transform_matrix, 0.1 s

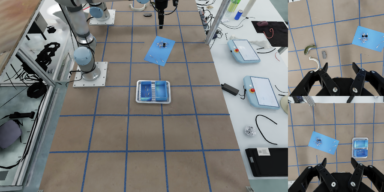R 533 -240 361, 6 -5 -100, -3 -100 4, 89. L 510 244 307, -1 0 -100, -12 -99 0, 88. Camera 419 -1112 993, 0 48 -88, 100 -1 0
right matrix: 0.997 -0.034 0.064 0.533 -0.031 -0.998 -0.045 -0.240 0.066 0.043 -0.997 0.361; gripper: 0.089
left matrix: 0.993 -0.116 -0.006 0.510 -0.116 -0.993 0.002 0.244 -0.006 -0.002 -1.000 0.307; gripper: 0.088

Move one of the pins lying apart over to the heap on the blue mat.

left matrix: 0.968 -0.238 0.078 0.561 -0.227 -0.966 -0.126 0.210 0.105 0.104 -0.989 0.243; gripper: 0.089
